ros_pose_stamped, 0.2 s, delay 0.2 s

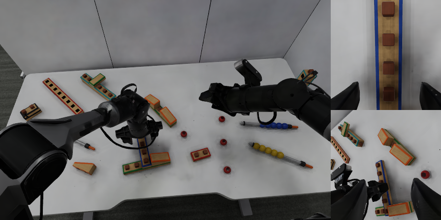R 327 -126 231, 50 54 -68, -12 -74 -67, 46. L 308 82 55, 6 2 -100, 18 -98 -1, 62. Camera -3 8 704, 54 -2 -84, -5 -100 -1
right_pose: {position: {x: 0.3265, y: -0.1265, z: 0.2307}, orientation: {x: -0.904, y: 0.147, z: -0.223, w: 0.333}}
right_gripper: {position: 0.0457}
left_pose: {position: {x: 0.3077, y: 0.0823, z: 0.0546}, orientation: {x: -0.995, y: -0.090, z: -0.031, w: 0.007}}
left_gripper: {position: 0.0624}

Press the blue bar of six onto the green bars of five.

right_pose: {position: {x: 0.3267, y: -0.1264, z: 0.2305}, orientation: {x: -0.904, y: 0.147, z: -0.222, w: 0.333}}
right_gripper: {position: 0.0462}
left_pose: {position: {x: 0.3106, y: 0.0836, z: 0.0231}, orientation: {x: -0.995, y: -0.092, z: -0.034, w: 0.003}}
left_gripper: {position: 0.0616}
